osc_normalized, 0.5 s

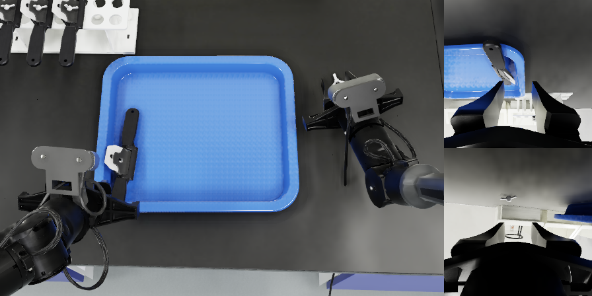R 418 -194 49, 91 22 -35, -26 96 -9, 36. L 218 201 87, 62 -4 -78, 6 100 -1, 38. Camera -3 0 846, 35 0 -94, 1 -100 0

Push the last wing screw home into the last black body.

[0.022, -0.057, -0.058, 0.049, -0.002, -0.017, 0.19, 0.000, 0.000, 0.000, 0.000, 0.000, 0.000, 0.10]
